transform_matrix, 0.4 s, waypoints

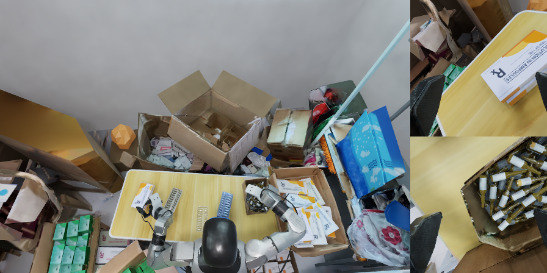R 259 -203 168, 2 15 -99, 88 -47 -5, 82. L 235 382 144, 46 81 -36, 66 -58 -48, 81. Camera -87 45 1249, 57 3 -82, 5 -100 0
right matrix: 0.474 0.880 0.023 0.259 0.869 -0.472 0.150 -0.203 0.143 -0.051 -0.988 0.168; gripper: 0.082
left matrix: 0.595 0.656 0.464 0.235 0.012 -0.585 0.811 0.382 0.803 -0.477 -0.356 0.144; gripper: 0.081

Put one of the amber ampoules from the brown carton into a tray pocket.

right matrix: 0.488 0.871 0.056 0.266 0.860 -0.491 0.138 -0.208 0.148 -0.019 -0.989 0.176
left matrix: 0.596 0.656 0.463 0.235 0.012 -0.584 0.812 0.382 0.803 -0.478 -0.356 0.144; gripper: 0.082
